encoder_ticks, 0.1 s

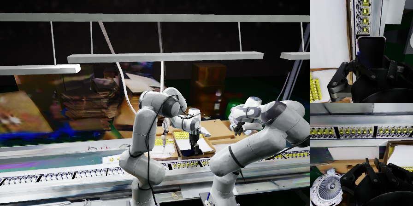R joints 29 -37 -71 -144 -37 136 -16, 380 -529 364, 26 0 -97, 0 100 0, 24. L joints -40 11 -9 -130 -8 137 -133, 328 -172 262, -12 -4 -99, -99 0 12, 78. Camera -672 244 1124, 91 -11 -40, -12 -99 0
2380,1623,1238,412,1623,3599,1864,24,1595,2174,1948,571,1956,3608,534,78

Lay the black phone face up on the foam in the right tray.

2380,1623,1238,412,1623,3599,1864,24,1591,2313,1964,786,1988,3513,514,38
